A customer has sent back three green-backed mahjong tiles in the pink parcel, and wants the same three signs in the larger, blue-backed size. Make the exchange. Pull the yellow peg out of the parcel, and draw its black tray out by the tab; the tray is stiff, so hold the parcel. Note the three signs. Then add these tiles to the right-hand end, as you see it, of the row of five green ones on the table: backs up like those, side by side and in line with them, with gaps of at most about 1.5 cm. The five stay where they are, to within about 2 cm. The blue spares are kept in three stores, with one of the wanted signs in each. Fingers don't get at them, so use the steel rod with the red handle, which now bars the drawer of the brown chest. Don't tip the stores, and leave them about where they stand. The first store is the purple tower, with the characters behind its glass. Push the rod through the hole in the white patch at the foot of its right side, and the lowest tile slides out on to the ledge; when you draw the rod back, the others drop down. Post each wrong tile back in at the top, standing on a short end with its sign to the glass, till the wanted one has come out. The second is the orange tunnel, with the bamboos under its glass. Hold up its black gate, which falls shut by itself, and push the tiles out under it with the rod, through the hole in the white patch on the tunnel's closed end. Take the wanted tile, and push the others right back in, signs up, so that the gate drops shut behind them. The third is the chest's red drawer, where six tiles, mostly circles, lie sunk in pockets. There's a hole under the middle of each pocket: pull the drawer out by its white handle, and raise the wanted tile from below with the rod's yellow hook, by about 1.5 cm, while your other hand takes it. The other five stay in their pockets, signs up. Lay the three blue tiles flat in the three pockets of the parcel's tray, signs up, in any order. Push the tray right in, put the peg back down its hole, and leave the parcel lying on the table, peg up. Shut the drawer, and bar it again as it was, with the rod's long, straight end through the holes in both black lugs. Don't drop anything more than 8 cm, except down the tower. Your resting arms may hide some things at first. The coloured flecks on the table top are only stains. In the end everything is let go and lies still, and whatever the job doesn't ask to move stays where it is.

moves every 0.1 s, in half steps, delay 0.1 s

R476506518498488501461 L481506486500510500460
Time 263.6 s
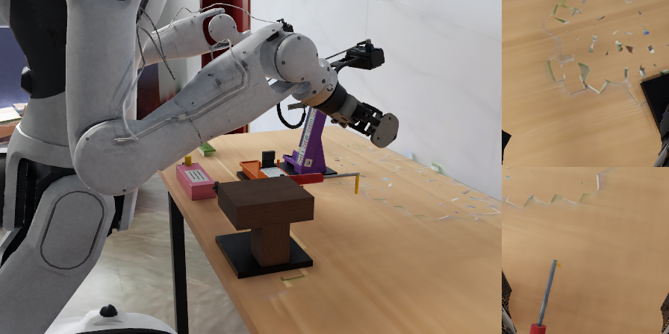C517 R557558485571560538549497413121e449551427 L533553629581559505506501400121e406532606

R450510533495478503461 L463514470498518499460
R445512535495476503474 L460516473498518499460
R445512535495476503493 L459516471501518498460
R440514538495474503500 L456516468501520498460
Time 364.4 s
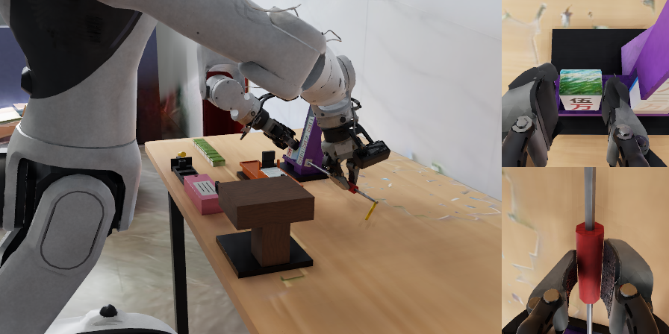C517 R555599522525597503410525464018e511517448 L531588586573561530537501407032e472475592

L527400506503502509490
L534386506503502509490
L534384506503502509490
L534384504503504509490
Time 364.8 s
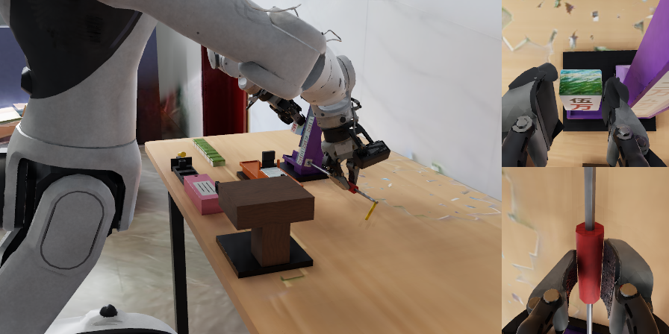C517 R555599522525597503410525464018e511517448 L535571587568567530536506407032e469457592

L536384505504504507490
L536386505506502508490
L535388502506504508490
L540424479
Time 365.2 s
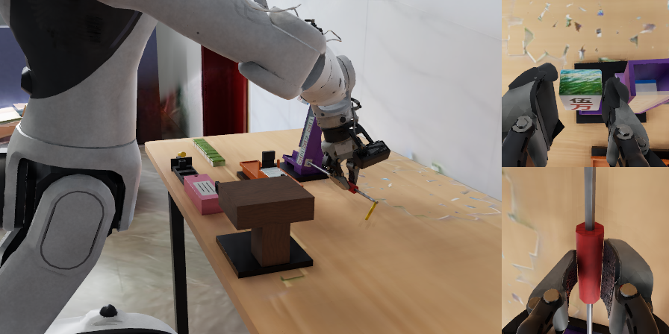C517 R555599522525597503410525464018e511517448 L539553588562572531533511406032e463440589

L540462464501500498490
L527488458
L523490472
L515500477
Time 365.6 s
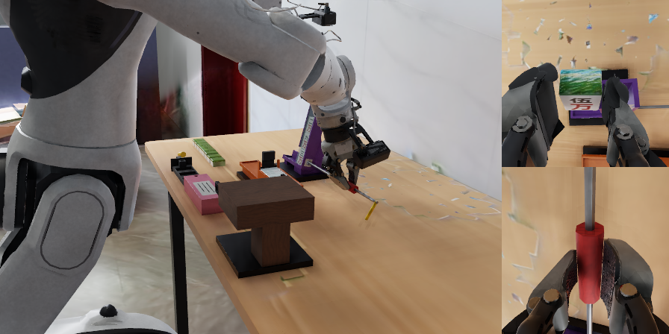C517 R555599522525597503410525464018e511517448 L546543582561573531532513406032e462435584

L510506480
L510508482
L511504485
L509504486
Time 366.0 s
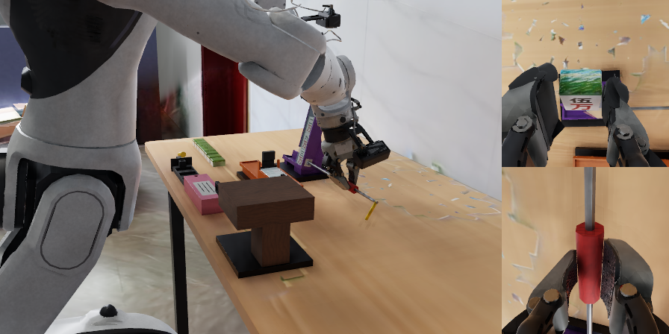C517 R555599522525597503410525464018e511517448 L548544578561573531532513406032e464436582

L509502486
L509504486
L510502488
L506500494
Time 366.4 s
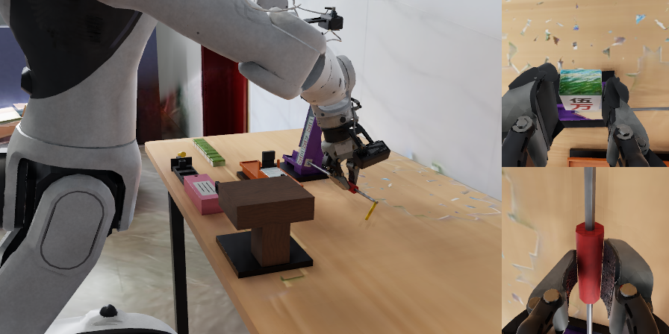C517 R555599522525597503410525464018e511517448 L549546576561573531532513406032e465438580

L504498499
L502496499
L502496499
L502496499
L502496499
L502496499
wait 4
L500506500
L498512501499500502490
L494518500
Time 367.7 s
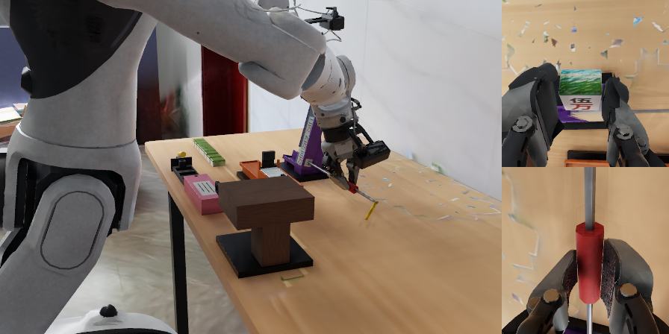C517 R555599522525597503410525464018e511517448 L550546575562573531532513406032e466438580

L494514500
L499514498
L503514497
L501514498
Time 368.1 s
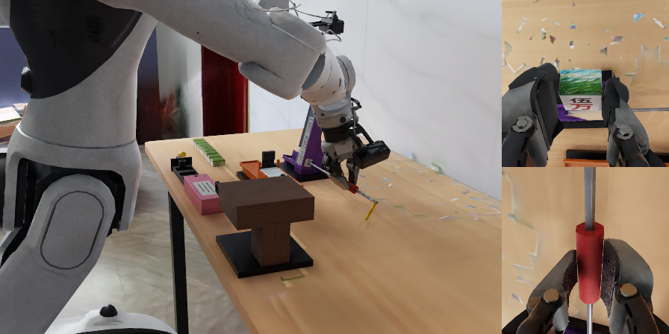C517 R555599522525597503410525464018e511517448 L549548575561573531532513406032e466440580

L498512499
L496514501
L493516502
L493512502
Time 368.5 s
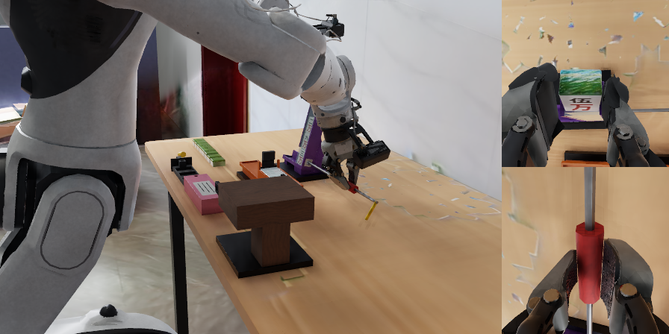C517 R555599522525597503410525464018e511517448 L549550575561573531532513406032e467441580

L495508503
L498504501
L498504501
L498504501
L498504501
L498504501
L498504501
L498504501
L498504501
L498504501499500502519
L498502501499500502519
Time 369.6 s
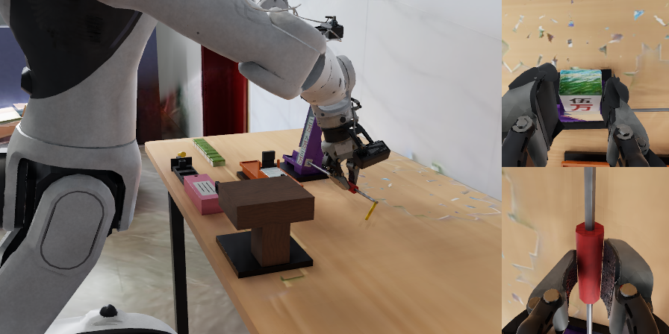C517 R555599522525597503410525464018e511517448 L549550575561573530532513406032e468442580

L498502501500500500516
hold
hold
hold
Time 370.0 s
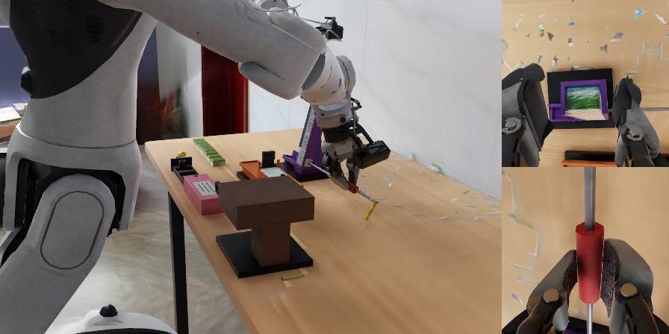C517 R555599522525597503410525464018e511517448 L549551575561573530532513406049e467441580

hold
L480480490
L460458481
L466458481
R498502506 L472502496500500494500
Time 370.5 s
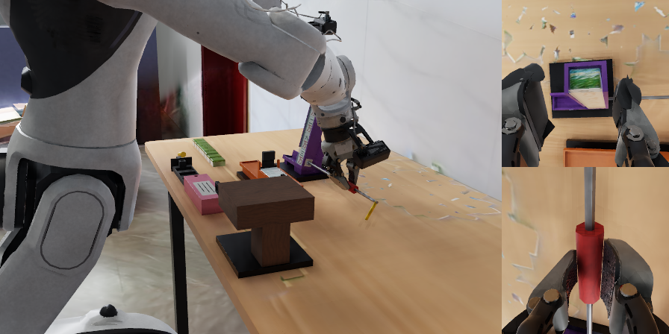C517 R555599522525597503410525464018e511517448 L544547573561574531532513406049e465438581

R496502513 L466542508499498489500
R491500522 L458568514498498493500
R487500528 L463572518498498493500
R487500528 L472564516497498495500
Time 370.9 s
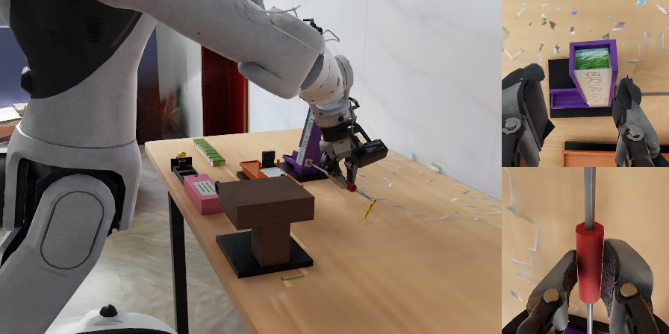C517 R554599525526597503410525464018e511517451 L538553575566568531533509406049e466442584

R487502529 L470566516497498495500
R487502529 L474566517499498491500
R487502528 L472566516500498494500
R487502528 L472566516500498494500
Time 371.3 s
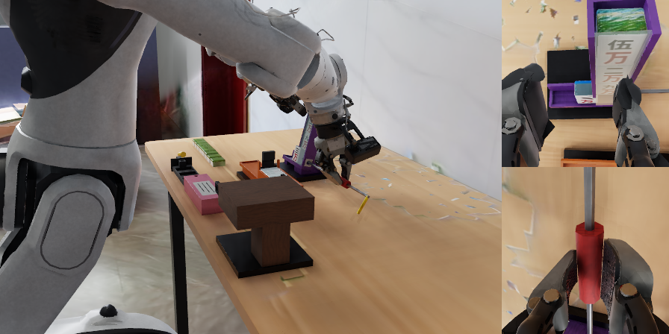C517 R552599530526597503410525464018e510517456 L533566578570565531535506407049e470454588

R487502529 L474566517499498491500
R487500528 L474564517498496493500
R489500524 L476564518498496493500
R490500520 L476566518499498491500
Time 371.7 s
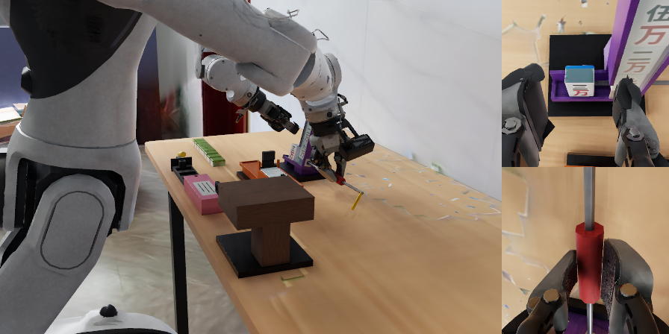C517 R550599535526597503410525464018e509518460 L529577581573561531537503407049e473465590

R490500518 L473562519500498494500
R495502511 L484536512
R497502503 L497510503
R506502479
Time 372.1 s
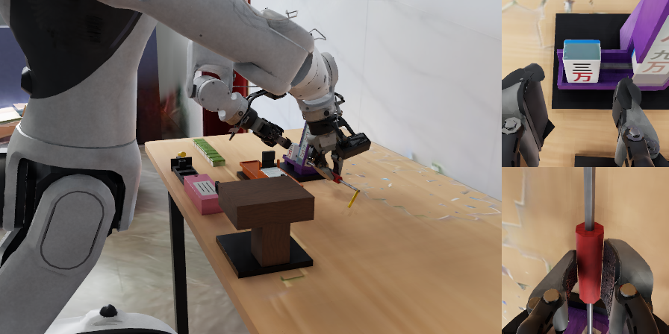C517 R548599538526597503410525464018e508518462 L524588584575558532538501408049e473477591

R515500459
R514502467
R510500476
R511500472
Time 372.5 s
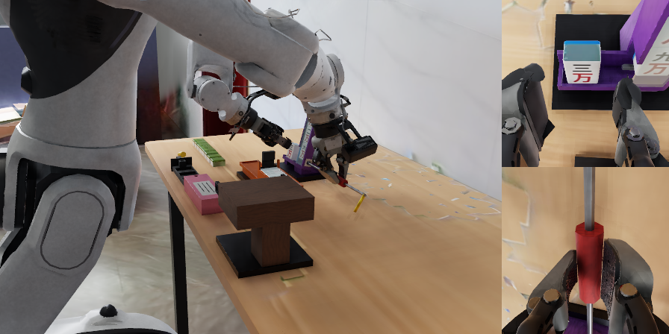C517 R551599532525597503410525464018e510517457 L524588584575558532538501408049e473477591

R514500467
R507500483
R506498487
R507498485e507490483
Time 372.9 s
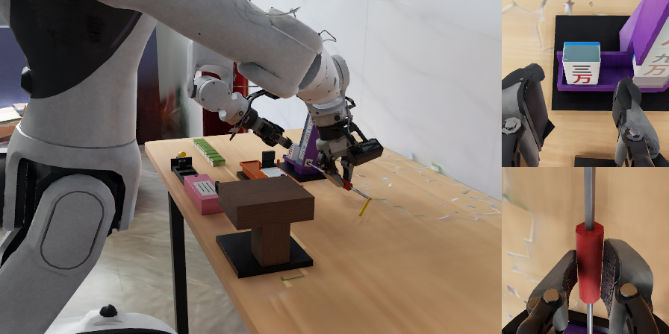C517 R552599527525597502410524464018e510517453 L525587584575558532538501408049e473477591

R507500483e507490483
R509498486
R508498488
R506498487
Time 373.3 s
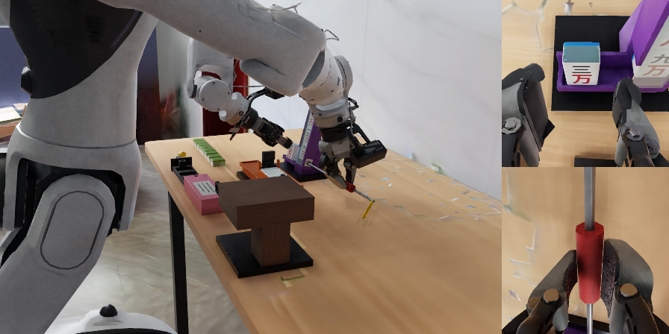C517 R554599524525597503410524464018e511516450 L525587584575558532538501408049e473477591

R506498487
R505498491
R503498497
hold
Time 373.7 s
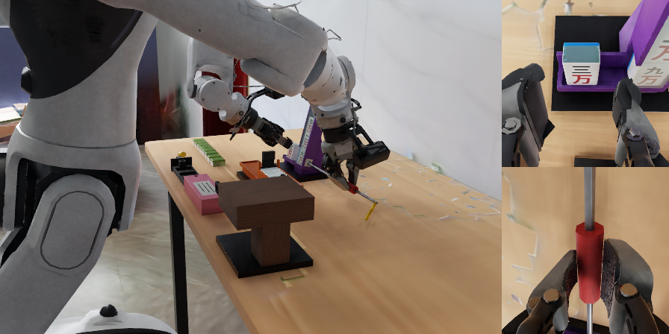C517 R554599522525597503410524464018e512516448 L525587584575558532538501408049e473477591

hold
hold
L509508505
L517514507
L514516509
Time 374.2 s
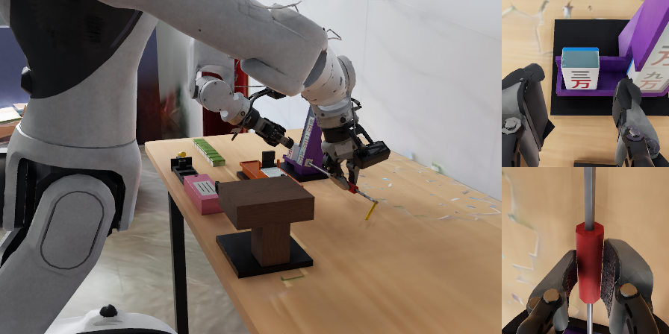C517 R555599522525597503410525464018e512516448 L526588584576557532538501408049e473477591

L506512506
L505510506
L505512504
L506512506
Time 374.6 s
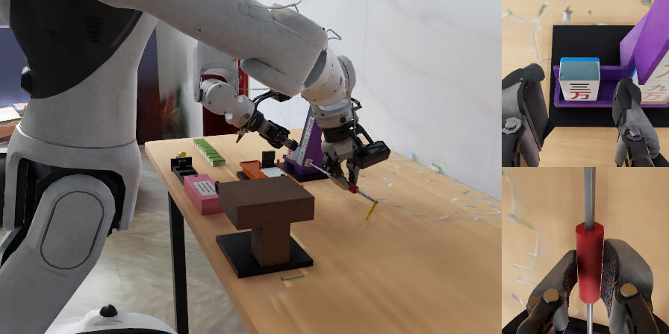C517 R555599522525597503410525464018e512516448 L529589585576557532538500408049e473479590

L506512506499500504500
L508512507
L507508504
L499506502
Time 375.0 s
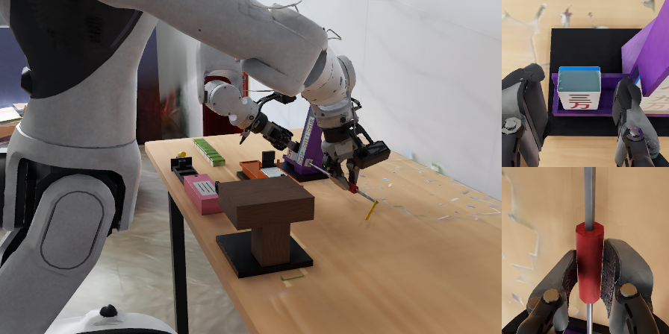C517 R555599522525597503410525464018e512516448 L531591586575558531538501408049e474479590

L496506501
L496504501
L496504501
L496504501
L496504501
L496504501
L496504501
L496504501
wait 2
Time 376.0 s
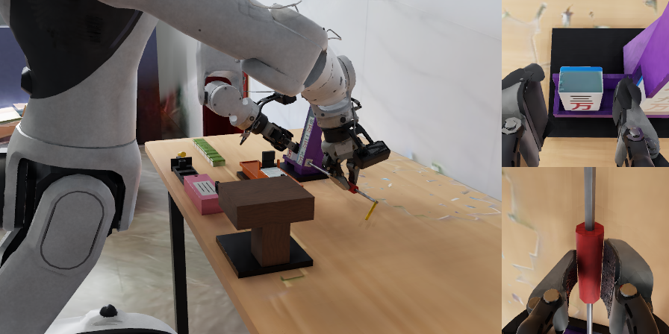C517 R555599522525597503410525464018e512516448 L531592586575558531538501408049e474480590

hold
hold
L500500500500500500460
L500500500500500500460
L500500500500500500463
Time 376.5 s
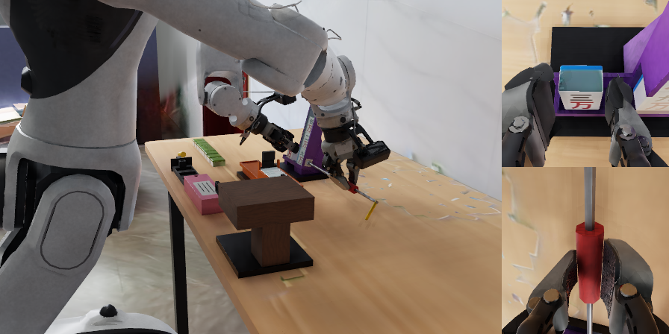C517 R555599522525597503410525464018e512516448 L531592586575558531538501408034e474480590

L500500500500500500469
L500500500500500500469
L500500500500500500469
L506478502
L510456503
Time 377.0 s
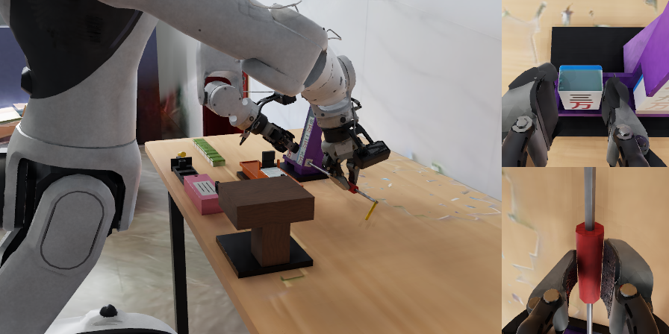C517 R555599522525597503410525464018e512516448 L531591586575559531538501408032e473479590

R508500481 L490454499496498511490
R516500463 L466468489495498522490
R514500440 L450476485494498527490
R507498431499500504490 L445480483491498529490
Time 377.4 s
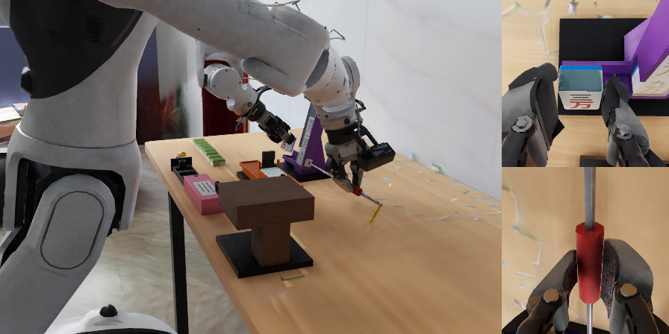C517 R556599519525597503410525464018e512515445 L527586586569566531539503408032e473470591

R501500448 L466484489495500517490
R499498449498502506490 L470486489495500515490
R493496441499502510490 L456490487495498524490
R498496437498504508490 L460486488495498522490
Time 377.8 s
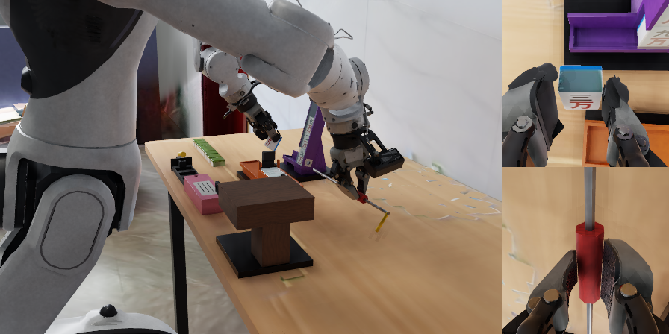C517 R556599505521598502409520463018e512513434 L516584583554580527539506408032e470460592

R498496437498502508490 L462488486494498519490
R493496435499500510490 L456492487494498521490
R498496439498502508490 L460494486494500519490
R497494441498504506490 L460494486494498521490
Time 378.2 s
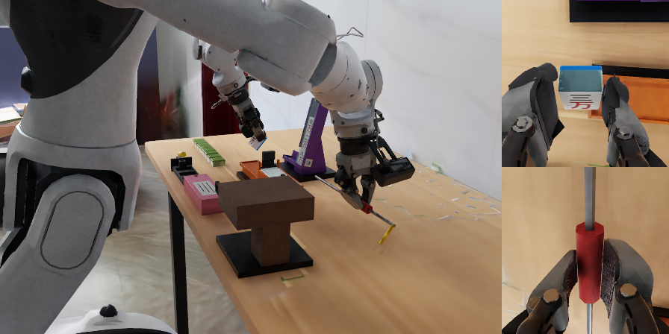C517 R555598491515599499408514464018e510511425 L506583580540588524538508408032e468454592

R495494436500502508490 L454498486495498524490
R498496437500502508490 L460498488496500520490
R498494439498504508490 L456502487494500521490
R495494436498502508490 L450504485493498523490
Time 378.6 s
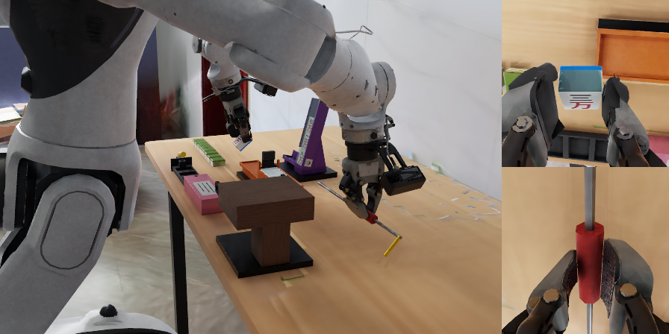C517 R554598479510600498407508465018e508508416 L496584577524595520537510408032e467450592

R497496441498502506490 L460504488496498520490
R487498446498502506490 L452508485495498524490
R476500449500502508490 L443512480494498527490e501508504
R482502463 L462510488497500518490
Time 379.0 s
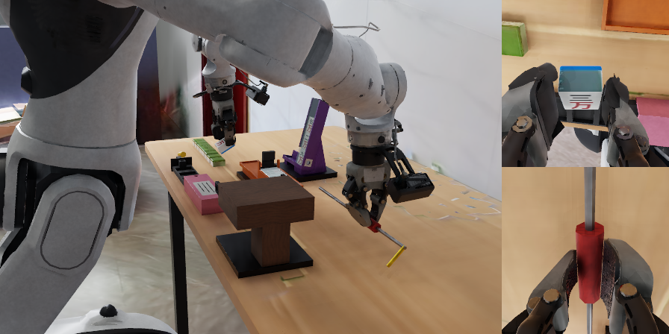C517 R553597468506600496406504465018e506506410 L487585574509598517537512408032e467450592

R472506475e492484479 L460512486494500519490
R455508482e489482476 L447516482492498527490
R466506481 L460514488496498520490
R471506491 L467514492497498516490
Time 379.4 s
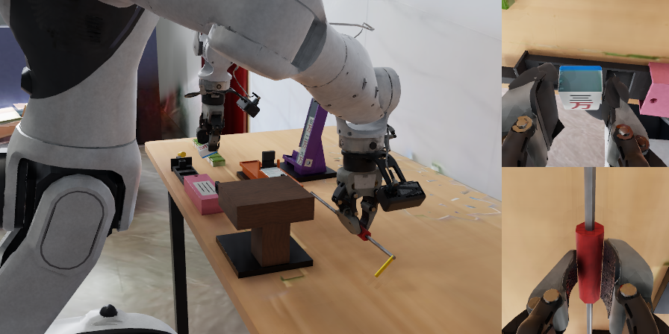C517 R547598462503600496406502466018e503503404 L476588571491599512535514407032e468452592

R471506498 L463514491497498518490
R468508496 L463512491495500515490
R475508494 L473510494496500513490
R485506495 L484506497500500508490
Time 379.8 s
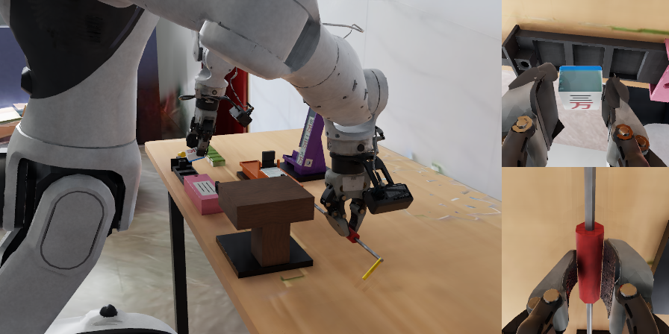C517 R541598461503600497406502466018e501502401 L467591569478597509534516407032e469455591

R489504501 L494510498501500504490
R491502508 L494514498
R491504510e510494509 L494514498499500504490
R491504510e510492509 L494512498
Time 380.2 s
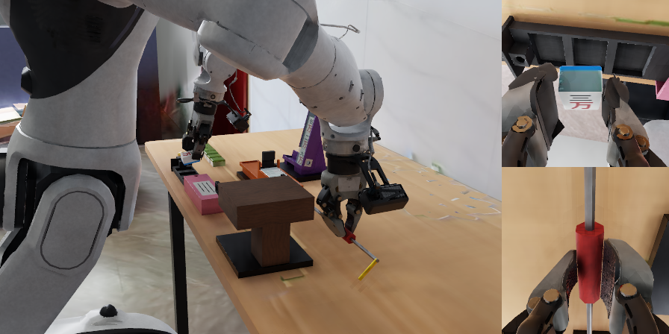C517 R540599461503600496406502466018e501502401 L465593568474596508533517407032e470458591

R495500509 L496512499499498502490
R495498511 L496512499
R493500508 L496512499499500502490
R496500505 L498508499
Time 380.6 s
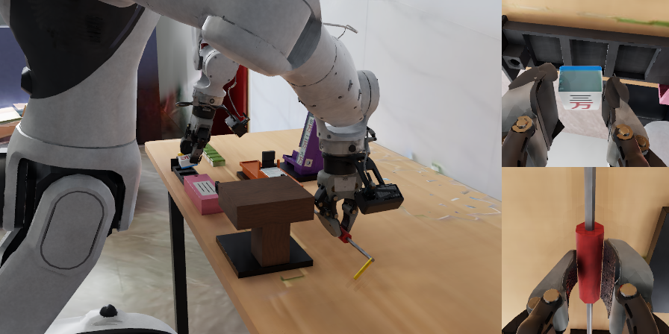C517 R539599462503600496406502466018e502501402 L463595568473596508533517407032e471460591

hold
hold
hold
hold
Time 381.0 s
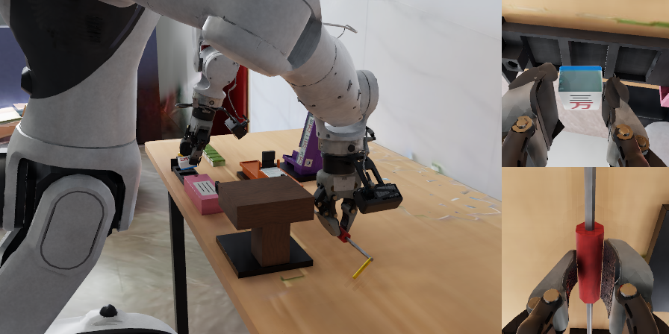C517 R538599463503600496406502466018e502501402 L463596568472596508533517407032e471461591

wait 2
L500506500
L501512498499498502490
L500514500
L502510501
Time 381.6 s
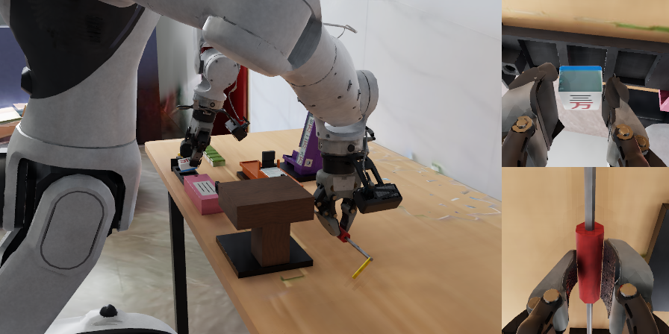C517 R538599463503600496406502466018e502501402 L463597568472596507533517407032e472462591

L500510500
L500512500
L500510500
L499508496
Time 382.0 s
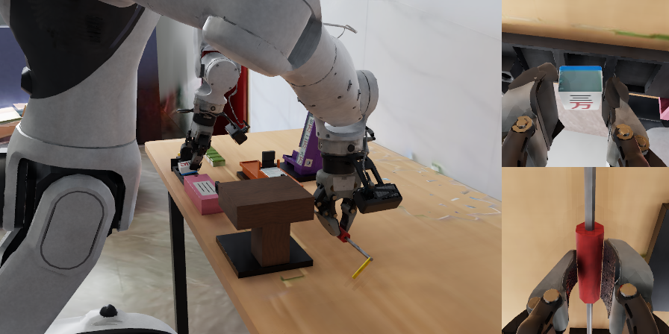C517 R538599463503600496406502466018e502501402 L463600568471596507533517407032e472464590

L497506491
L498506493
L501506496
L501504498
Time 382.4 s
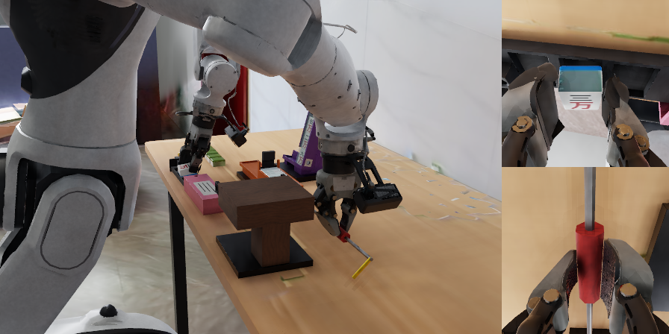C517 R538599463503600496406502466018e502501402 L463601567471596507533517407032e473466590

hold
hold
hold
L501500498500500500531
L501500498500500500531
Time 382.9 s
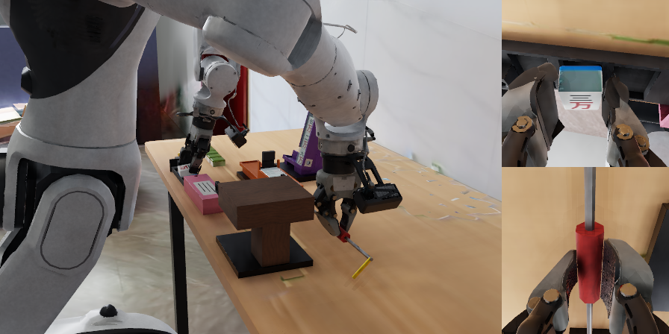C517 R538599463503600496406502466018e502501402 L463601567471596507533517407034e473466590

L501500498500500500526
L500500500500500500507
hold
hold
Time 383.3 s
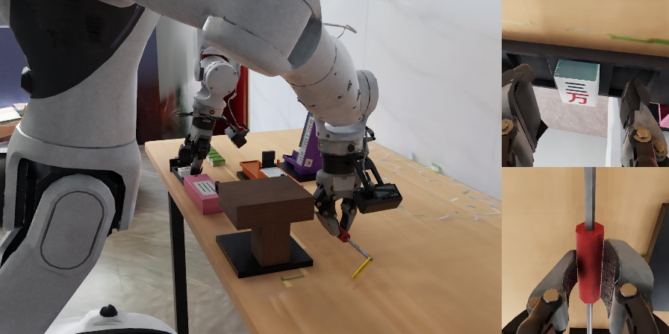C517 R538599463503600496406502466018e502501402 L463601567471596507533517407061e473466590

hold
L503460497
L504420495499502498500
L516428476495514490500
L521454460490522484500
L524472449487528481500
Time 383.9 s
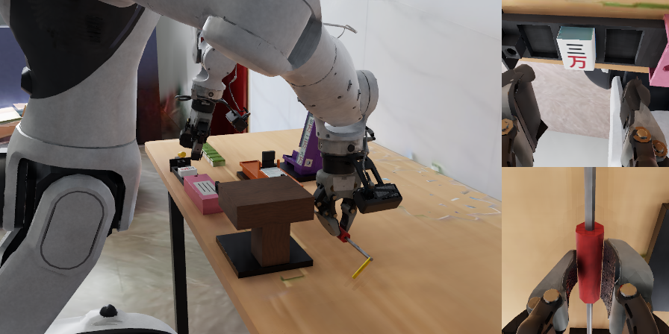C517 R538599463503600496406502466018e502501402 L465590564476597507528513405061e470456590

L524478449487530481500
L523480446487530481500
L523480446487530481500
L523482444487530481500
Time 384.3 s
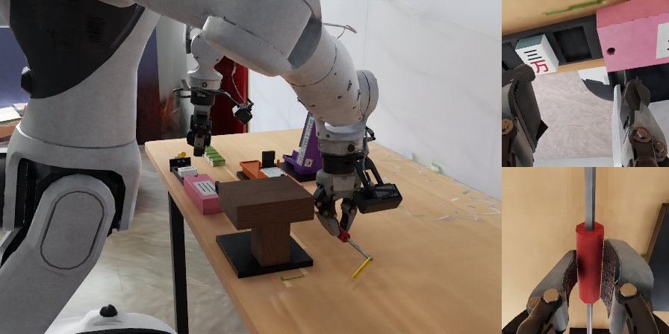C517 R538599463503600496406502466018e502501402 L470586553490600501508502400061e470451587

L523482444489530482500
L523482446489530482500
L523482446487530481500
L523484446487530481500
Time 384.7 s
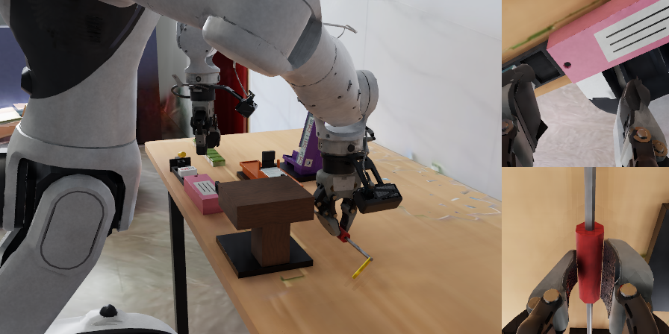C517 R538599463503600496406502466018e502501402 L474583543502600494489494401061e470449584

L521484446487530481500
L521486446487530481500e503500490
L523488446487528481500
L521490446487528481500
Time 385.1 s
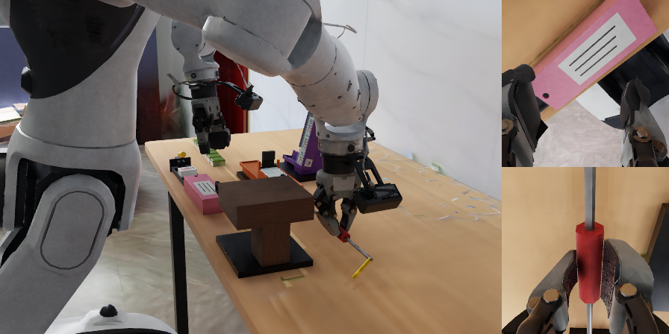C517 R538599463503600496406502466018e502501402 L479579532513598483466488407061e470448581

L520492448487530481500
L521494446487530481500
L522496448489528482500
L522496448489528482500
